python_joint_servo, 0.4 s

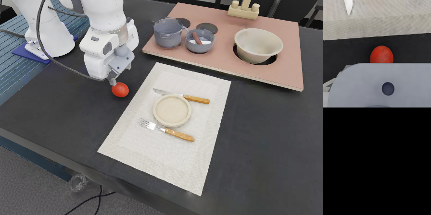R joints -4 8 -12 -149 1 156 33, 420 -123 99, -2 -1 -100, -7 -100 1, 75. Camera 713 -467 499, -24 54 -81, 92 38 -1
arm.servo_j([-0.066, 0.140, -0.208, -2.598, 0.014, 2.720, 0.569])
arm.gripper.move(0.075)

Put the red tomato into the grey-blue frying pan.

arm.servo_j([-0.099, 0.188, -0.189, -2.627, 0.094, 2.808, 0.452])
